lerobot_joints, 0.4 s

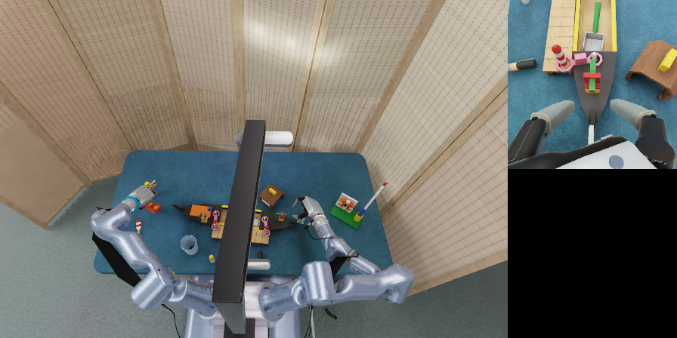R joints 4 -73 54 -125 -14 37 -57, 378 -223 178, 4 66 -75, 100 -8 -3, 37, tips 3 70 132, 5 129 139, -7 87 84, -25 86 81, -44 91 80. L joints -52 -68 40 -55 80 57 -18, 435 491 79, -5 27 -96, 88 -44 -17, 8, tips -1 77 133, 1 110 140, 11 83 87, 29 83 82, 48 89 80. Camera -164 -31 1333, 55 0 -83, 2 -100 2
{"right_j1.pos": 4.1, "right_j2.pos": -72.9, "right_j3.pos": 53.8, "right_j4.pos": -125.5, "right_j5.pos": -13.8, "right_j6.pos": 36.8, "right_j7.pos": -56.5, "right_grip.pos": 37, "right_thumb_x.pos": 3.1, "right_thumb_y.pos": 69.7, "right_thumb_z.pos": 132.1, "right_index_x.pos": 5.0, "right_index_y.pos": 128.9, "right_index_z.pos": 139.3, "right_middle_x.pos": -6.9, "right_middle_y.pos": 86.8, "right_middle_z.pos": 83.7, "right_ring_x.pos": -25.1, "right_ring_y.pos": 86.3, "right_ring_z.pos": 80.8, "right_little_x.pos": -44.3, "right_little_y.pos": 90.8, "right_little_z.pos": 80.2, "left_j1.pos": -52.2, "left_j2.pos": -68.0, "left_j3.pos": 40.2, "left_j4.pos": -54.5, "left_j5.pos": 79.9, "left_j6.pos": 56.6, "left_j7.pos": -18.0, "left_grip.pos": 8, "left_thumb_x.pos": -0.7, "left_thumb_y.pos": 76.6, "left_thumb_z.pos": 133.1, "left_index_x.pos": 1.1, "left_index_y.pos": 110.3, "left_index_z.pos": 139.5, "left_middle_x.pos": 11.1, "left_middle_y.pos": 82.8, "left_middle_z.pos": 86.9, "left_ring_x.pos": 29.0, "left_ring_y.pos": 83.5, "left_ring_z.pos": 82.3, "left_little_x.pos": 47.8, "left_little_y.pos": 89.5, "left_little_z.pos": 80.0}

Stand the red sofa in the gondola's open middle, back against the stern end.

{"right_j1.pos": 4.1, "right_j2.pos": -72.9, "right_j3.pos": 53.8, "right_j4.pos": -125.5, "right_j5.pos": -13.8, "right_j6.pos": 36.8, "right_j7.pos": -56.5, "right_grip.pos": 40, "right_thumb_x.pos": 3.0, "right_thumb_y.pos": 70.4, "right_thumb_z.pos": 132.0, "right_index_x.pos": 5.1, "right_index_y.pos": 128.1, "right_index_z.pos": 139.1, "right_middle_x.pos": -6.9, "right_middle_y.pos": 86.8, "right_middle_z.pos": 83.7, "right_ring_x.pos": -25.1, "right_ring_y.pos": 86.3, "right_ring_z.pos": 80.8, "right_little_x.pos": -44.3, "right_little_y.pos": 90.8, "right_little_z.pos": 80.1, "left_j1.pos": -54.6, "left_j2.pos": -62.1, "left_j3.pos": 43.7, "left_j4.pos": -55.1, "left_j5.pos": 87.0, "left_j6.pos": 62.8, "left_j7.pos": -23.2, "left_grip.pos": 0, "left_thumb_x.pos": -0.7, "left_thumb_y.pos": 76.6, "left_thumb_z.pos": 133.1, "left_index_x.pos": 1.1, "left_index_y.pos": 110.3, "left_index_z.pos": 139.5, "left_middle_x.pos": 11.1, "left_middle_y.pos": 82.8, "left_middle_z.pos": 86.9, "left_ring_x.pos": 29.0, "left_ring_y.pos": 83.5, "left_ring_z.pos": 82.3, "left_little_x.pos": 47.8, "left_little_y.pos": 89.5, "left_little_z.pos": 80.0}
